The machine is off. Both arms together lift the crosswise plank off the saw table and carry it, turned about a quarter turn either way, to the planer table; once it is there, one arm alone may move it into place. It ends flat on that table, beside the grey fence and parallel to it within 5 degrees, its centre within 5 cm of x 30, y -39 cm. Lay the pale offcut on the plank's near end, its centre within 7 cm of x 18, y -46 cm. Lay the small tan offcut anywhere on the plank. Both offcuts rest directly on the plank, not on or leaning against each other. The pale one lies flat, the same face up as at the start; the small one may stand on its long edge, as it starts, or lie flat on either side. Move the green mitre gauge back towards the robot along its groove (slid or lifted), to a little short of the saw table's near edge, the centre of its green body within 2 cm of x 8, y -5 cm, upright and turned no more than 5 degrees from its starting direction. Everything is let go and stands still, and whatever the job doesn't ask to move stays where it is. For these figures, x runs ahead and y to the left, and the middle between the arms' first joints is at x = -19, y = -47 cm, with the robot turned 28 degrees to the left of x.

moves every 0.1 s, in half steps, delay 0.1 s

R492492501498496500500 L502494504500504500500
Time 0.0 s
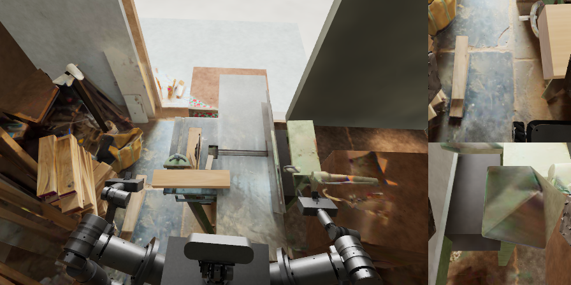C558 R617786355504563578600500495078e607760208 L398787372505583555600499494079e384776258

R492480501496494496500 L505482510500508502500
R478462500492486495500 L512466519500518504500
R466446499488480495500 L518454527500526506500
R460436501487478493500 L519448531500528506500
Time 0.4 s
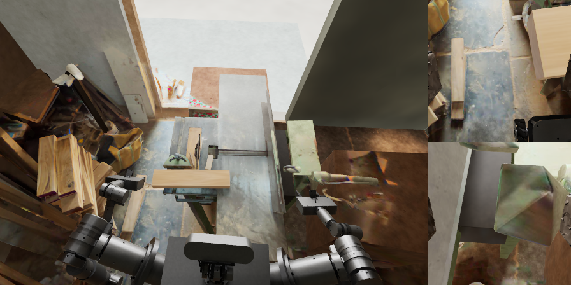C558 R612782354499568573600498504078e613764215 L401783374509584553599499484079e380777266

R458434501487476493500 L521446532500530506500
R456432504485476493500 L521444532500530506500
R456432504485476493500 L521444532502530506500
R456430506487476493500 L521444534502530506500
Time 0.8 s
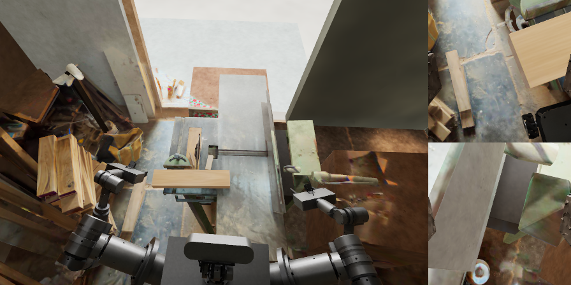C558 R601769353488577563597496523078e627773242 L405773380518585549592502462079e374777286

R456430506489476493500 L519444533500530504500
R476456506496488494500 L510464519500516504500
R498484506 L501486508
R506496502 L498496502
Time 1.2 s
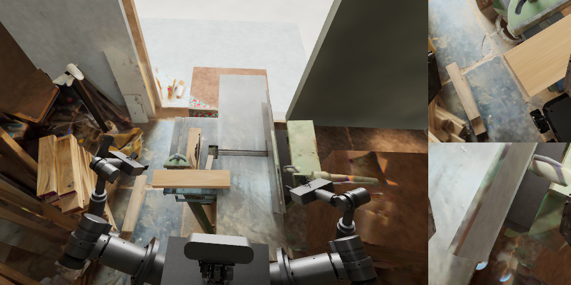C558 R593758353483581556593494537078e634774274 L408764385524586546585505448079e370774302

R506496502 L498496502
R504496502
R502498502
hold
hold
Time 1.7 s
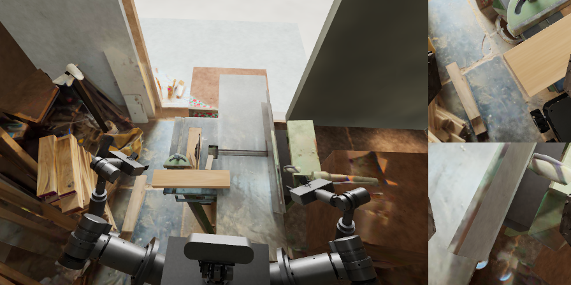C558 R593758353484581556593494536078e633774275 L408764385524586546585505448079e371774303

hold
R493504507500498502500e494502500
R472514526496496506500e479506516
R442528549491492511500e459510539
R407542564487486513500e440512555
R377554570483482511500e427510564
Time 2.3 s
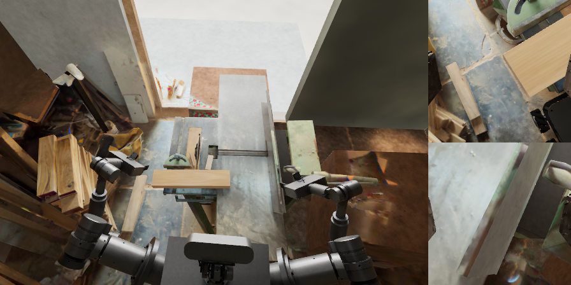C558 R585763361477583551592501540078e627775280 L408764385524586546585505448079e371774303

R351564568483478507500e415504571
R328568556484474501500e409498570
R321570539485472493500e407492570
R325568524489472487500e409486564
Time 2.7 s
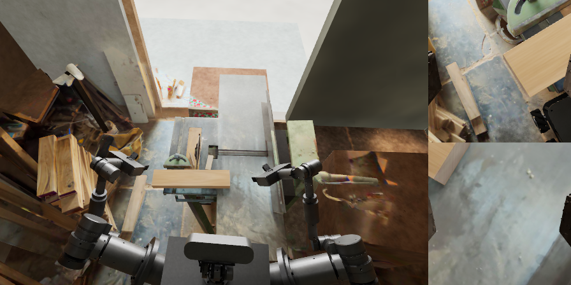C558 R552778374467588535584510554078e610776294 L408764385524586546585505448079e371774303

R344562511493472483500e418482553
R372552500496476480500e431480542
R407540495501482484500e448484528
R448522496501488490500e471490514
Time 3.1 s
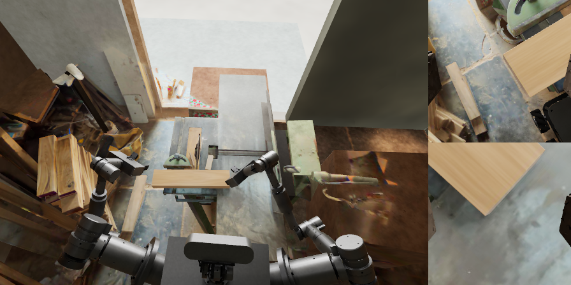C558 R522791376474593525573503568078e594773304 L408764385524586546585505448079e371774303

R480508498e489496507
R496500500
hold
hold
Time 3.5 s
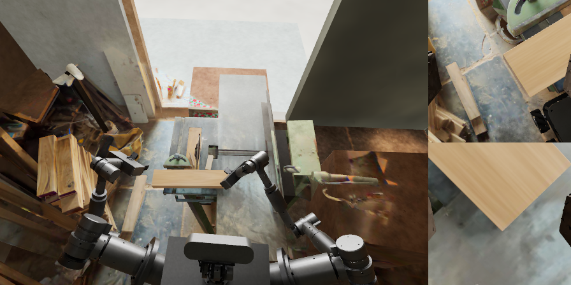C558 R517793375476594524571500571078e591772306 L408764385524586546585505448079e370773303

hold
L504502500500504500500e498500498
L514504505500512504500e494496504
L527506510501524508500e489490517
L539510513501536512500e482484526
L549516514501544514500e477480534
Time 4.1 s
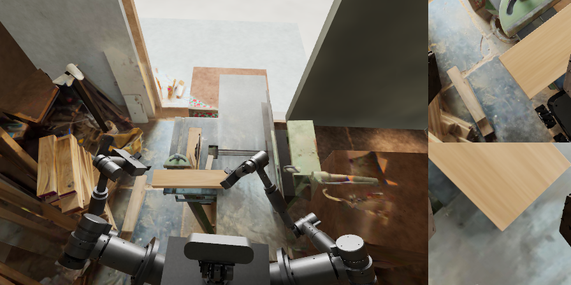C558 R517793375476594524571500571078e591771306 L413766386526587543577508437079e369772305

L555520514499552516500e475474540
L555524510499558518500e472466548
L553530508498562520500e468460551
L547536506496564520500e468454555
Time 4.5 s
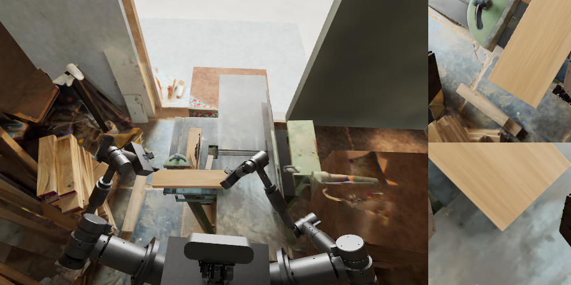C558 R517793375476594524571500571078e591771306 L425771388530590531543516411079e363766314

L538540503495566518500e466450553
L526542500493564517500e466446551
L514542501491562515500e468442551
L502542502491558513500e470438549
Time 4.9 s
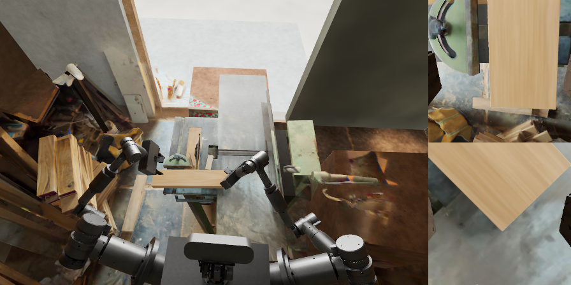C558 R517793375476594524571500571078e591771306 L432780388528595511491514401079e356755325

L490540503491552511500e469436545
L480534506489546509500e473436540
L473528510488542505500e477436536
L469522515490536501500e476438530
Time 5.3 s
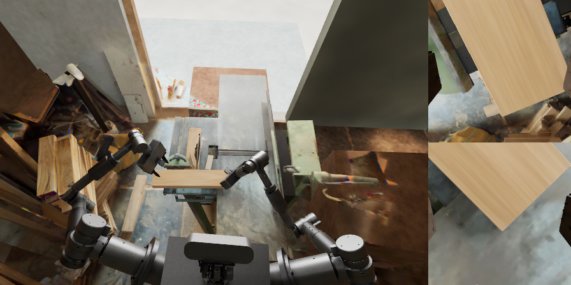C558 R517793375476594524571500571078e591771306 L430789388523597493452505412079e350742335

L463516517492528501500e478440524
L461510519494524498500e482446520
L465506519494520496500e485452515
L469504519496514498500e487458513
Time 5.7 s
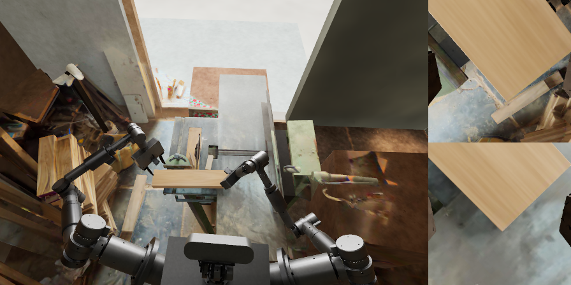C558 R517793375476594524571500571078e591771306 L423792391521596482434500425079e345730340

L473500516498510498500e489466509
L479498512498506496500e492476505
L489498507e496486502
L496500504e500496502
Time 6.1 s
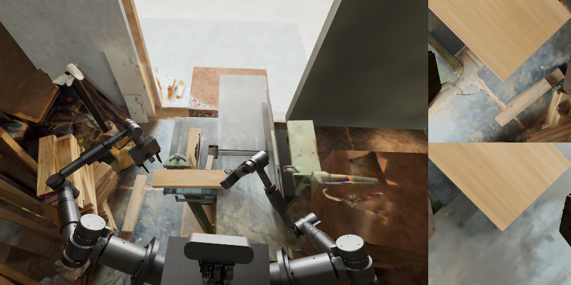C558 R517793375476594524571500571078e591771306 L418793394522595479429500429079e343723341

hold
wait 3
R502512500 L500510498
R502520500 L500520498
R502520500 L500522498
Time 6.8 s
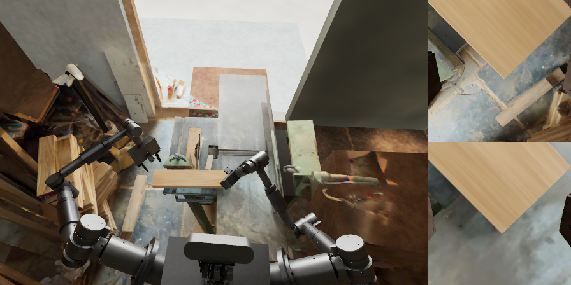C558 R517794375475594524571500571078e591772306 L417793395522595479429501429079e343723341

R502520500 L500520498
R502518500 L500518498
R502516500 L500516498
R502510500 L500510498
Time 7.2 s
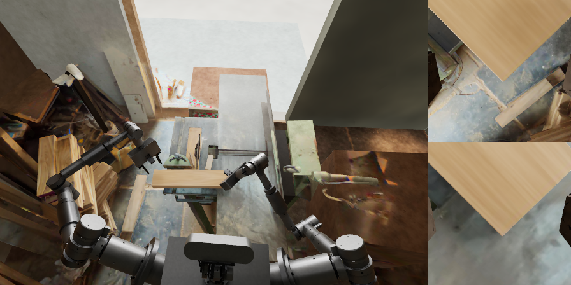C558 R517798375475594524571500571078e592773304 L417797394522595479429500429079e343725341

R502510500 L500510500
R502512500 L500512500
R502512500 L500512498
R502510500 L500510498
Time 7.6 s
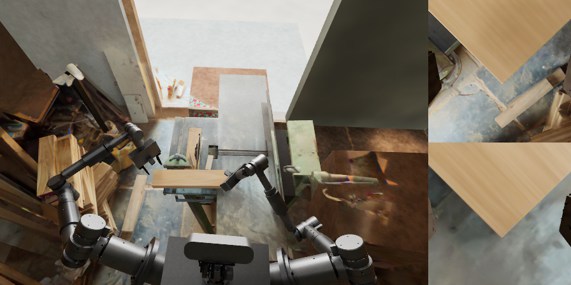C558 R518800375475594524571500571078e593773303 L417800394522595479429500429079e343725340

R502508500 L500510498
R500508500 L500508500
R500508500 L500506500
R502508500 L500506498
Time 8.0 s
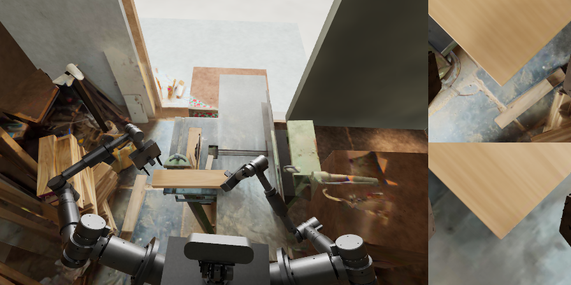C558 R518802375475594524571500571078e593774302 L417802394522595479429500429079e343726340

R502506500 L500508498
R502506500 L500508500
R500506500 L502506500
R500506500 L500506498
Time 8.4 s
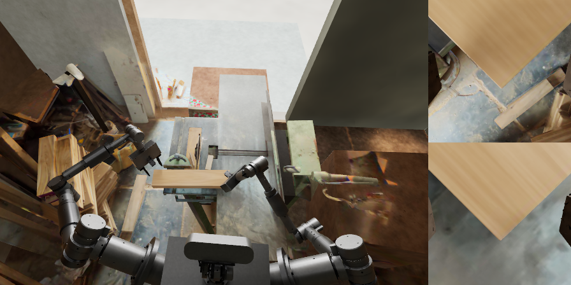C558 R518803375475594524571500571078e594774301 L417803394522595479429500429079e343727340

R502506500 L500506498
R500506498 L500506500
R500506500 L500506500
R502506500 L500506500
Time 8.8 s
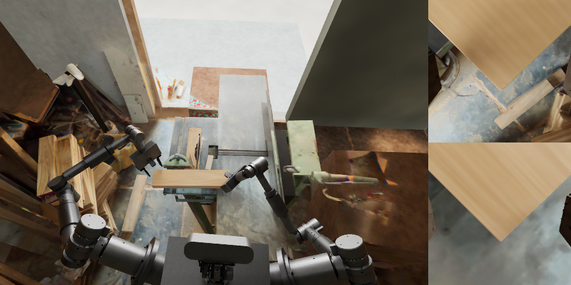C558 R518804375475594524571500571078e594774301 L417804394522595479429500429079e344727340

R502506500500498500500 L500506500
R500504500 L500506498
hold
hold
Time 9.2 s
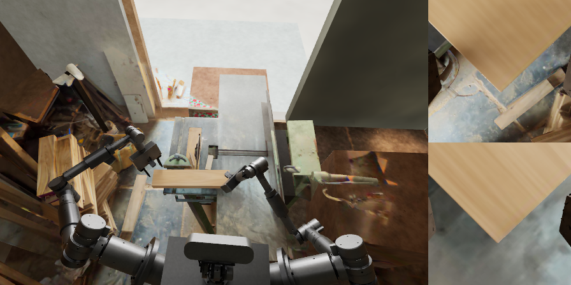C558 R519805375476594524570500571078e594775300 L417805394522595479429500429079e344728339

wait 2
R500512498 L502510498
R500522496 L504520496
R502526496 L502524496
R500526498 L500526500
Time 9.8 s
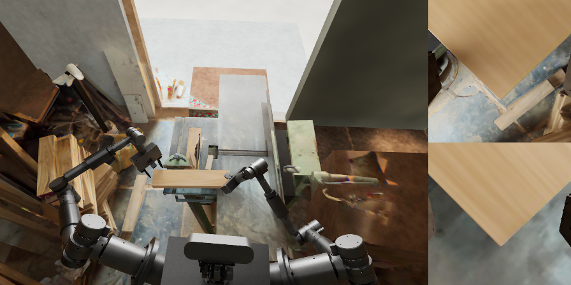C558 R518808375475594524570500571078e595775299 L417808393522595479429500429079e344729339

R500528500 L500528500
R500518500 L500518500
R500506500500500500494 L502508500500500500494
R498502500500500500494 L504504500500500500494
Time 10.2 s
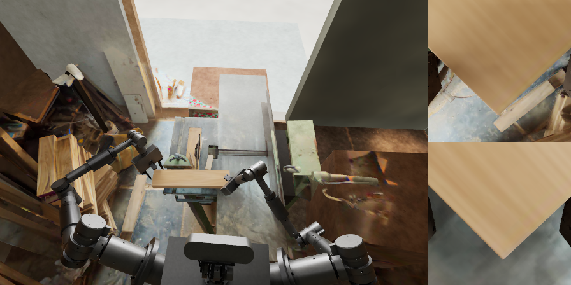C558 R518813375475594524570500571077e595776297 L417813393522595479429500429077e345730339

R494500500500500500487 L506500500500500500487
R490496501500500500487 L508496499500500500487
R490496499500500500488 L510494499500500500488
R492496499500500500491 L508494501500500500491
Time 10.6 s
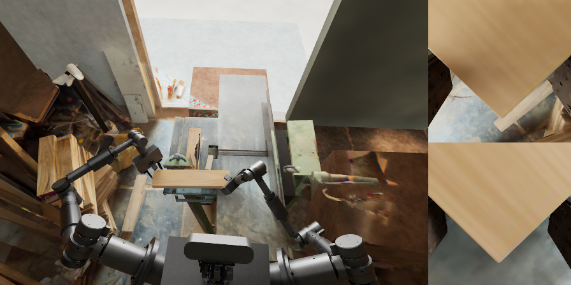C558 R519813375477594524571500570062e595776297 L418813393521596479429500429063e345731339

R494494500500498500487 L504496502500498500487
R496494500500498502494 L504496500500498500488
R496480500500500502491 L504482500500500500491
R496468500500500500494 L506468500500500498493
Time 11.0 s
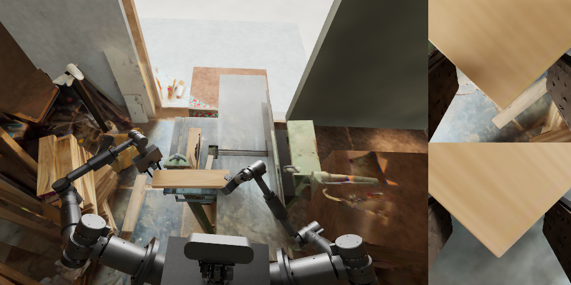C558 R519813375478595523571500570056e594775298 L417812393519596479429498429055e345730339

R496454500502498500493 L506452500500500498494
R496442500502498502494 L506442500500500500494
R496464502502498502494 L504466502500498500494
R494490502500498502504 L504490502500498498504
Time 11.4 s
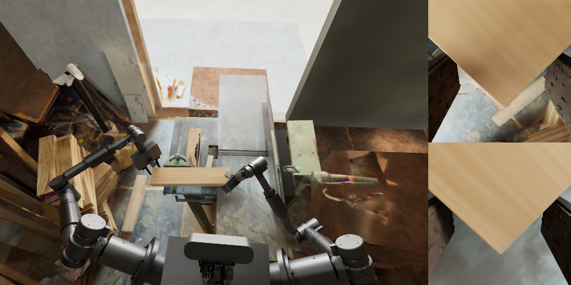C558 R519804375478595523572500570054e593774301 L417803393519596479429498429054e344727340

R494498500 L506498500
R496498500 L506498500
R496498500 L506498500
R496498500 L506498500
R494496498 L506498502
R494496500 L506498502
R496498500 L506498500
R528470524500482498500 L532470471502484498500
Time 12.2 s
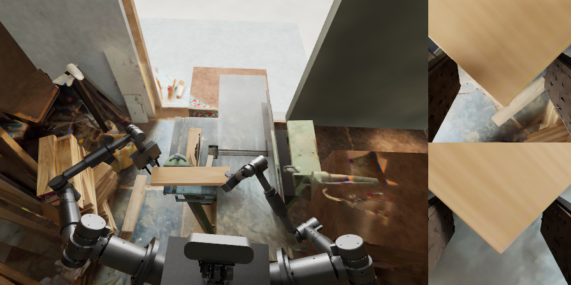C558 R519804375478595523572500570054e594773303 L417803393519596479429498429053e344726340

R560442549498468496500 L558442443502468498500
R546458546500476498504 L546464454500476498500
R520488524500486500500 L528492474500488498500
R513498515500488500500 L524500480500490498500
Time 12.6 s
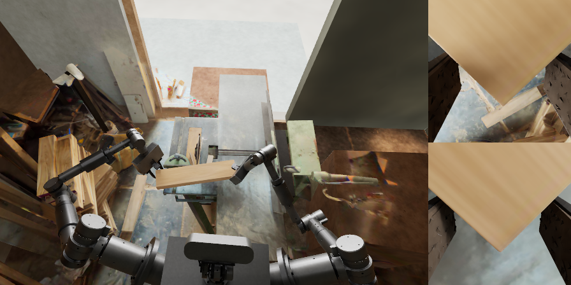C558 R529797383477596518560500580052e598769311 L424796385522596482442498418052e341726338

R513496517500488500500 L527500482500490498500
R513498517500488500500 L527498482500490498500
R513498517500488500500 L526498480500490498500
R513498517500488500500 L526498480502490498500
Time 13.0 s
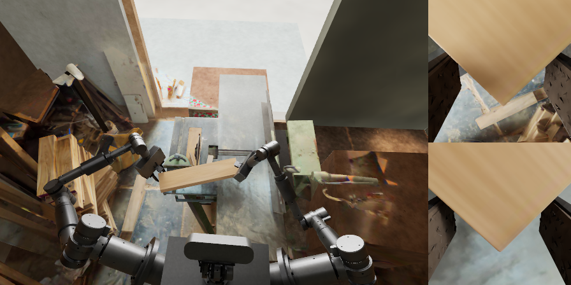C558 R533797386477596515554500584052e601768314 L428796381523596484448498414052e340727336

R507498511500492500500 L517498489502494498500
R505496510500492500500 L519498490500494498504
R509496513500490500500 L525500486500492498500
R511498515500488498500 L527500482500490498500
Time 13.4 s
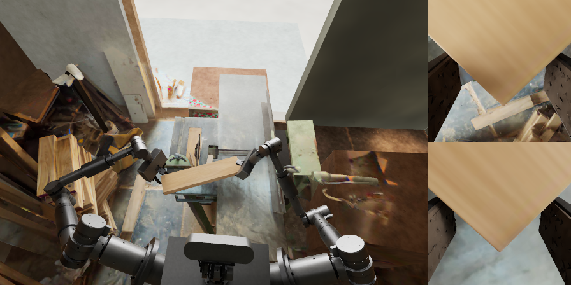C558 R536797389477596513548500588052e603766316 L432796377524596485454498411052e340728336

R509498515500488498500 L527498482500490498500
R509496515500488500500 L529498484502490498500
R511498515498488500500 L529498484502490498500
R511498515498490500500 L527498484500490498500
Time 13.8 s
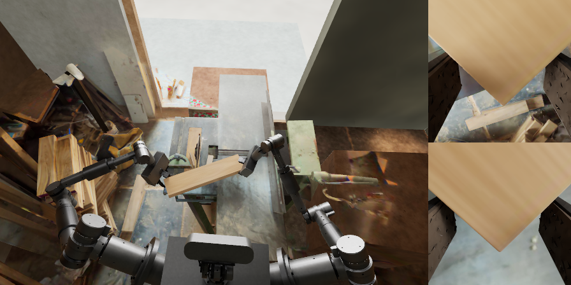C558 R539797393477597511541500591051e605764319 L437797373524596487460498408052e341730335

R507496511500492500500 L523498488500492498500
R505498512500490500504 L525498488500492498500
R505498514500490498500 L527498486500492498500
R507496513500490498500 L529498484502490498500
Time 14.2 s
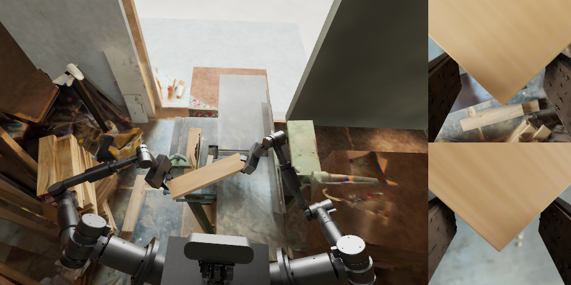C558 R542797396478597508536500593051e606761322 L441797370525596489466498406052e343732336

R507496513500488500500 L529498486502490498500
R507498513500488500500 L529498486500490498500
R507498513500490498500 L529496486500490496500
R507496513500490498500 L529496486502490496500
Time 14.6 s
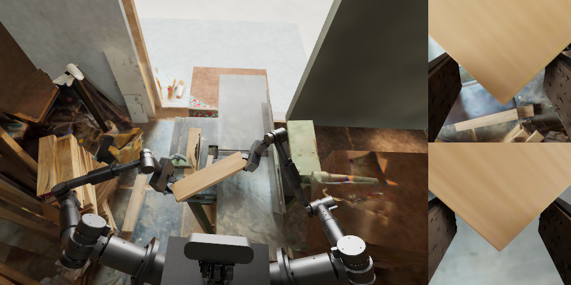C558 R545798399479598506529500596051e607759325 L446797366526596490473497404052e344734336

R507496511500488500500 L527498486502492498500
R505498512498490500500 L529498488500492498500
R505498512498490498500 L531498487500490498500
R505496512500490498500 L529496488502490498500
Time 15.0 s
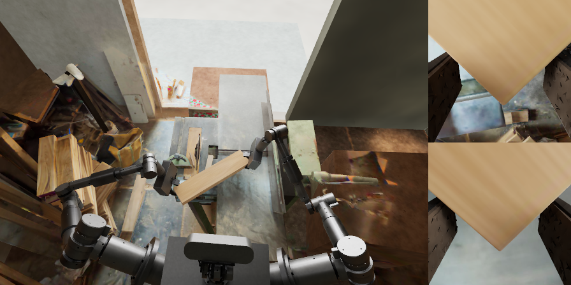C558 R548798402481598504523500597050e607756328 L451797362527596492479497402052e347736336

R505498512500490500500 L529496488502492498500
R505498512500490500500 L529498488500492498500
R505498512500490498500 L529498488500490498500
R503498512500488498500 L529496488502490498500
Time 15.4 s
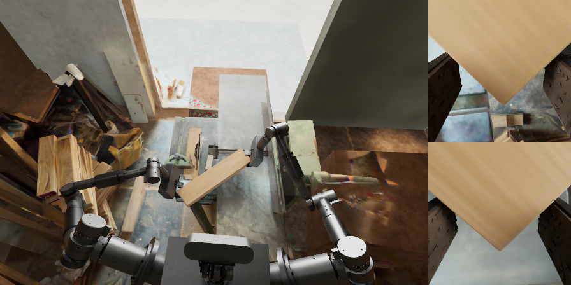C558 R550798405482598503516500599050e608754330 L456798359527596494486497401052e350738337

R503498512500488500500e489492509 L529496488502490498500
R500496506500494500500e488498503 L520496494
R498498504500494500500 L522498494500496498500
R501500508500490500504 L527498492500492498500
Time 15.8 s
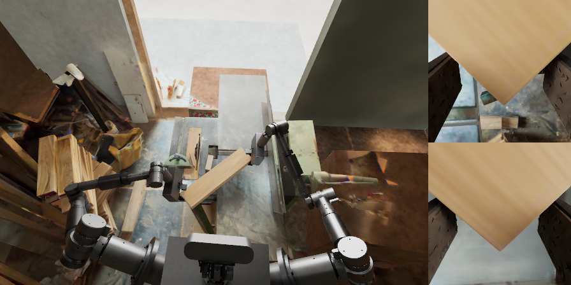C558 R551798407484599502511500599050e607752332 L460798356527596495491498400052e353740338

R503500510500488498500 L529498490502490498500
R503498510500490498500 L529498490502490498500
R503498510498490500500 L531498489500492498500
R503498510498490500500 L531498491500492498500
